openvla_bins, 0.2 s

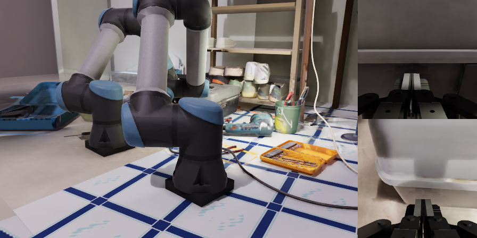R 25 -58 1518, 33 60 73, 86 13 -49, 1. L 63 -105 1687, 78 47 -41, -56 21 -80, 1. Camera 414, 0 -97 -26

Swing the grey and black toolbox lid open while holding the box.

129 128 129 128 128 128 0 130 128 127 128 128 128 1
